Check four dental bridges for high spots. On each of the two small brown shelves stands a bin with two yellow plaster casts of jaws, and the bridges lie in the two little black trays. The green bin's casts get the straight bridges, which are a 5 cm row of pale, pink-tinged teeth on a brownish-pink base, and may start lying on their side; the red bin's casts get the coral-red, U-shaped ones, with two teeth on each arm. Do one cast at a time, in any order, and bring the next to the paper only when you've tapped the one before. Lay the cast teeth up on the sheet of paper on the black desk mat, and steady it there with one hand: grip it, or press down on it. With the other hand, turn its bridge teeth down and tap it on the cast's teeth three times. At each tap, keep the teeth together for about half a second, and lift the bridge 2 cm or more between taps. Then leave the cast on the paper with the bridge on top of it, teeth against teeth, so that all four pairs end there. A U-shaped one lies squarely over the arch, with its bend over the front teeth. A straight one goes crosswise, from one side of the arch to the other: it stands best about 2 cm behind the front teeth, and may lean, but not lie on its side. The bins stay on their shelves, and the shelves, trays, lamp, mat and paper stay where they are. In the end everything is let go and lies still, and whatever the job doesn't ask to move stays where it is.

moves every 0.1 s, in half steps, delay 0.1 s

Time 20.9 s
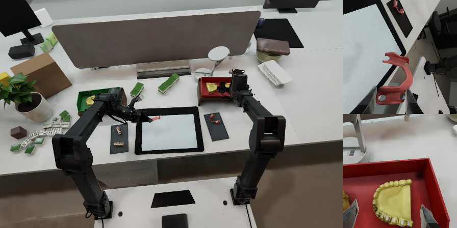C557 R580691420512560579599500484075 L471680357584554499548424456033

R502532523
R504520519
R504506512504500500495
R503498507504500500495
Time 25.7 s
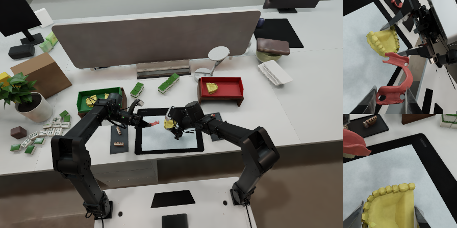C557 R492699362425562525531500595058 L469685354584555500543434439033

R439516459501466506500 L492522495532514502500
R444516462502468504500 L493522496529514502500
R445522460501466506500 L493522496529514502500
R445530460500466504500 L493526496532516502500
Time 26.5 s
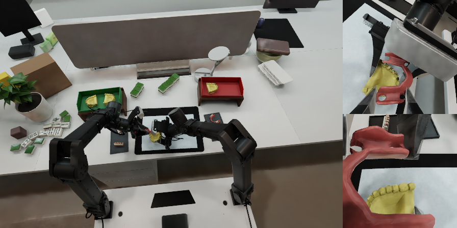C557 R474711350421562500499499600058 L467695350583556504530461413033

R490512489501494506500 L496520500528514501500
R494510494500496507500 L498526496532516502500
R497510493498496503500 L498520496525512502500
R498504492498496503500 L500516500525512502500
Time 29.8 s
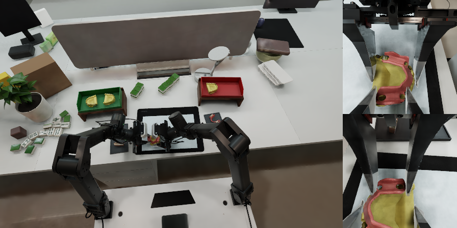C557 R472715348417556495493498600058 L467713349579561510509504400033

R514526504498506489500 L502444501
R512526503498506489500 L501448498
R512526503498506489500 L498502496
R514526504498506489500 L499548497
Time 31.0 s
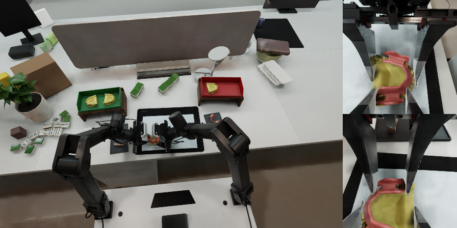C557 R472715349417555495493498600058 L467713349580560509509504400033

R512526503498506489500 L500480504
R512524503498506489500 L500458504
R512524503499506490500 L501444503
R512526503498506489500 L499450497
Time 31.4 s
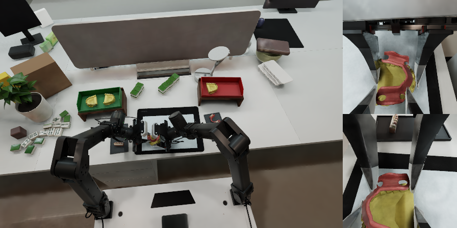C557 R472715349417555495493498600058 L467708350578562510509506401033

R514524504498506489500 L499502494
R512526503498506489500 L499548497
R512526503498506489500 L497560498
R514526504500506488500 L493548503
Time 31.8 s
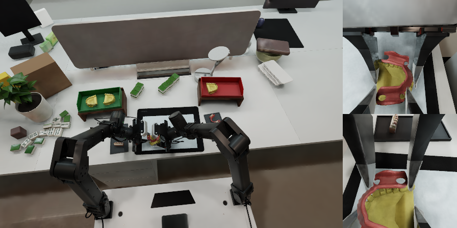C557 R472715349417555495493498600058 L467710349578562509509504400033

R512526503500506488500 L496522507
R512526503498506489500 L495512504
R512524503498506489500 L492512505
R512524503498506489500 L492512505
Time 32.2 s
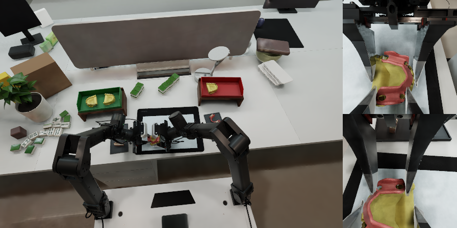C557 R472715349417555495492498600058 L467713349580560509509504400033

R514524504498506489500 L497508505
R514524504499506490500 L498504503
R503508502498506489500 L498480503
R494492501499506490500 L500458504
R498494503499508490519 L501446503
R500498504502506494519 L501450498
R500496507501504498511 L499472494
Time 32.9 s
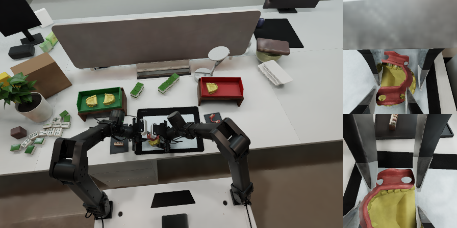C557 R472715348420559495494500600070 L467706350578562511509506401033

R499492509 L499502494497500493500
R497492508 L498524496498500489500
R497492508 L501526498499500487500
R497492508 L503516499503500488500
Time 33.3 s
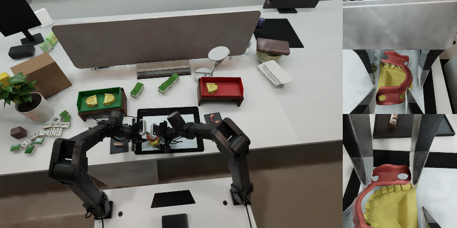C557 R472716348420560495494500600076 L466707349580560510509504401033

R502486508 L503508502504502490500
R505482508 L503506502502502494500
R506478509 L502506501
R509478508 L502504501
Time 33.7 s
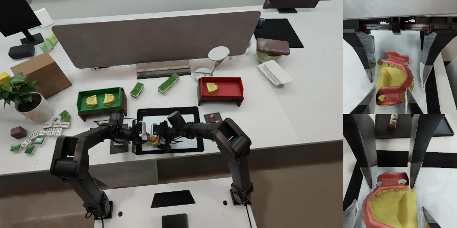C557 R473714348420560495494500600076 L467710349581557510509505401033

R510480506 L503506499
R507484504 L503504499
R502488504
R499490502
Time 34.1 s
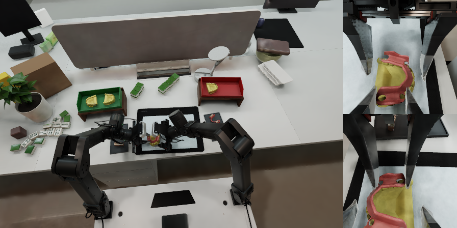C557 R474713348420560496495500600076 L467711349581557510509505401033

R498490503 L501496498
R498490503 L501498498
R498490503
R498490503
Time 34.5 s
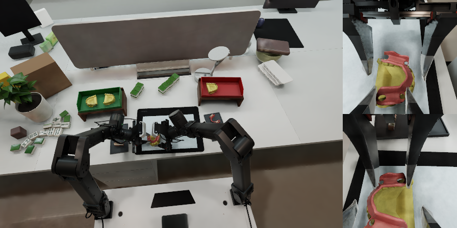C557 R474713348420560496495500600076 L467711349582557510509505401033

R498490503
R498492503
R499494502
R499496502
R499496502
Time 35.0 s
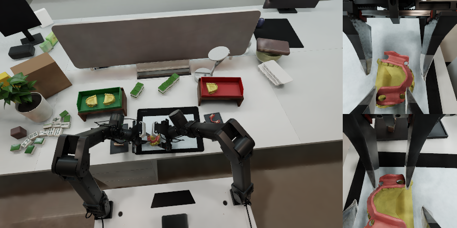C557 R474712348420560496495500600076 L467711349582556510509505401033

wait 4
R514476504 L499506497496498510500
R529456507 L498514496494498517500
R548450510499504497500 L497514498496498517500
R560460510495508492500 L496508502499498509500
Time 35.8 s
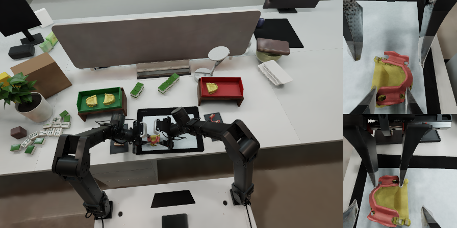C557 R478706350419559498496499600076 L467712348580560509508503400033

R552478507494508491500 L496504502
R557488508491516487500 L496504502
R563486512489524484500 L498504503
R555492514491522485500 L498504503
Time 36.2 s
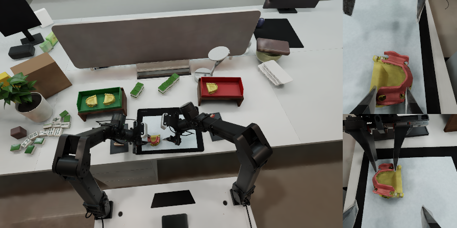C557 R488699352422563502504502600076 L467713348579561508508503400033

R560500514490524482500 L496504502500498504520
R567500517489526481500 L496504502500498504520
R559500516491524485500 L498504503500498504512
R560504517491524485495 L498504503
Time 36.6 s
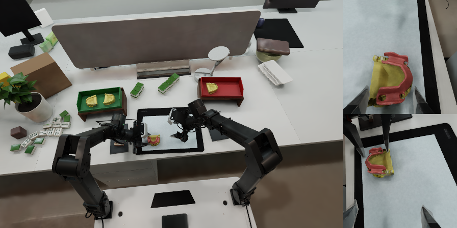C557 R499696355429570509519506598076 L467713348579561508508503400052

R568504520490528482495 L496504502
R559504516492524483490 L496504502
R560506517492524483490 L492490502
R570506521489526484490 L487476501
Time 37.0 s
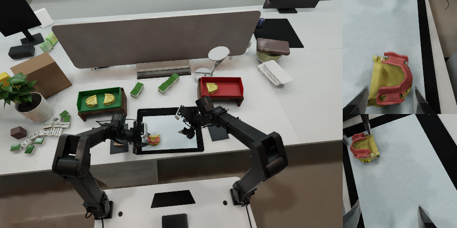C557 R511696359438577516535509593064 L467713348579561508509502400052

R560506517491524485490 L487474501
R560508514489524484493 L487464501
R569508518489526481500 L486452500
R562510518492522483500 L487458501
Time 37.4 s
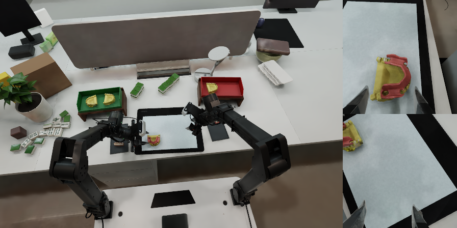C557 R522696363448583521550510586054 L465705348579561509509502400052

R561514515491524485500 L493472500486492503500
R569514518487526482500 L496478500473486502500
R560512517489524484500 L494482501476486501500
R560518514489524484500 L496484500473484502500
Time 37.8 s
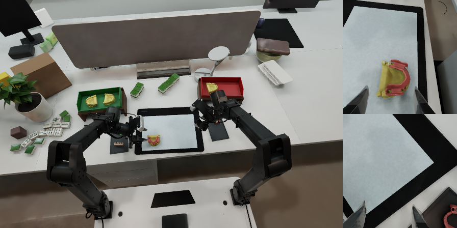C557 R532696366456587523561510578054 L464700349578562507513495401052

R570522516489526481500 L499480502468482501500
R561518515489524484500 L499484502474484500500
R561520515489524484500 L500484500471484501500
R567524517487526482500 L502480501469482500500
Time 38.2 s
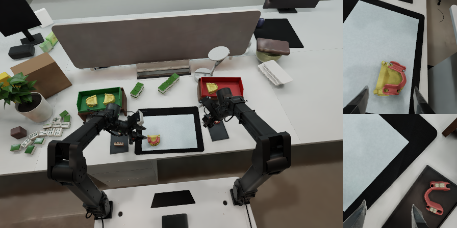C557 R543698370467591524573508568054 L464697349578562505523479405052

R561522515489522484500 L502482501474484500500
R552522512491520485500 L503484499477486499500
R544524509491518487500 L504484500477488499500
R542524508491518487500 L506486502479488499500
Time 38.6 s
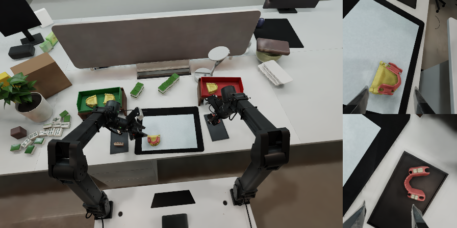C557 R552701373477595523581505558054 L464694350578563502531464412052

R536520506493514488500 L504488500481490500500
R527516506495510490500 L503490499486494500500
R521518504494510491500 L503490499487494499500
R518518502494510491500 L506490499486492500500
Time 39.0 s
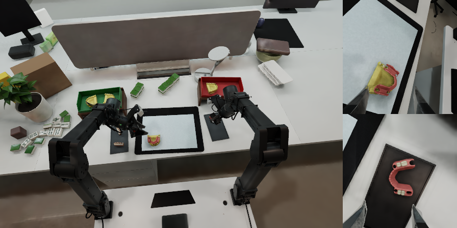C557 R557704375483596522585503552054 L464692350578562500536456418052

R518520502495510492500 L506490502486492500500
R517520504495508492500 L505490503486492500500
R517520504495508492500 L504490500486492500500
R515518502495508492500 L504490500486492500500
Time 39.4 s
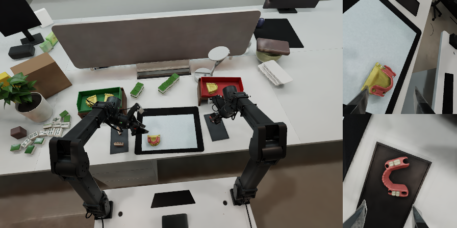C557 R559706376487597521588502548054 L465690351579562499539449424052

R512512503497506493500 L503492499491494499500
R511508502498504496500 L501496498
R509506501
R507506500
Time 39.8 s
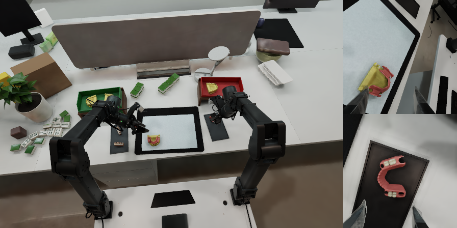C557 R560707377488597521589501546054 L465689351579561499541445427052

R506508499
R506508499
R506506499
R506504499
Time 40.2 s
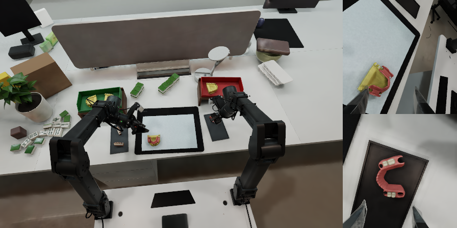C557 R560708377488597520589501546054 L465689351579561499542445428052

R506504499
R506504499
R506504499
R506504499
R506504499
R506504499
R504504498
R503502499
R501502498
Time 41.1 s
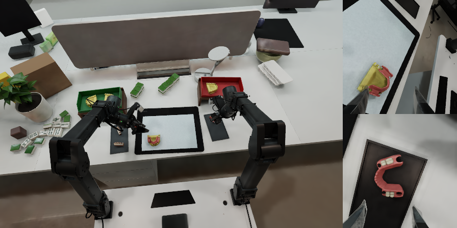C557 R561708377489597520589500545054 L465689351579561499542445428052

hold
R499518502
R498534503
R497542505
R497542508
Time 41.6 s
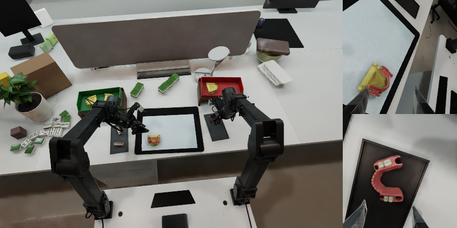C557 R561712377490598520589500545054 L465689351579561499542445428052

R497532508
R497524505
R498512503501500498495
R498506499499500497495
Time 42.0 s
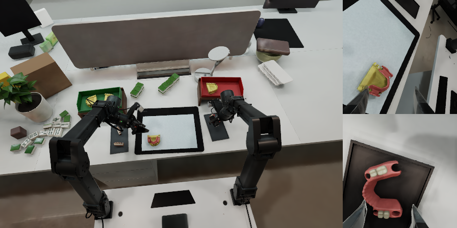C557 R561717378490597520589500545053 L465689351579561499542445428052

R499504497498500499492
R499504497500500500492
R499502497500500500492
R498502499500500500492
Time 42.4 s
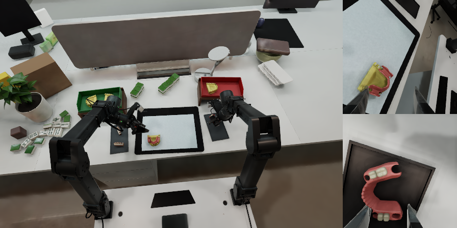C557 R560718378490598520589500545041 L465689351579561499542445428052

R498500499500500500492
R498500499500500500492
R498500499500500500492
R498500499500500500492
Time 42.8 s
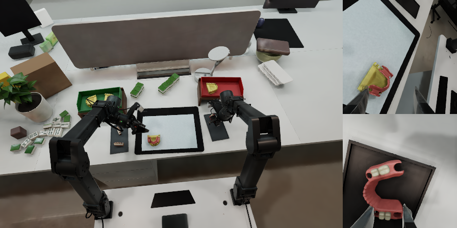C557 R560718378490598520590500544033 L465689351579561499542445428052

R498500499500498500495
R498500499500498500495
R495478492502498501506
R490454486
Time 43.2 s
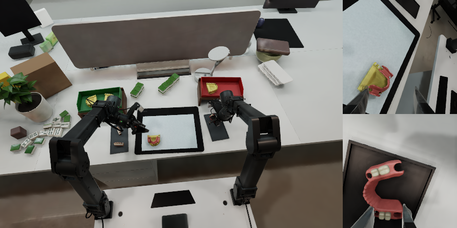C557 R560717378490598520590500544033 L465689351579561499542445428052

R480444483515490507500 L510492504486494500500
R470448483526484512500 L518484509472484499500
R460454484533480516500 L521482511463480498500
R454456490534478517500 L521484511460478496500
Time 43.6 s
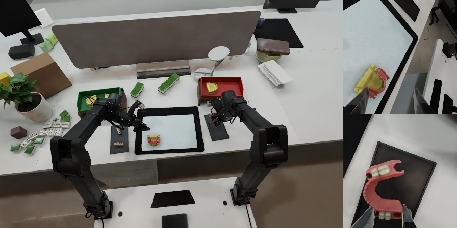C557 R557708374485594530587498549033 L467686352579562497546439435052

R450458492534478517500 L524482511458476495500
R448460493537478516500 L527478510458476495500
R446462492537478516500 L527476510458476495500
R445460493537478516500 L527478510458476495500
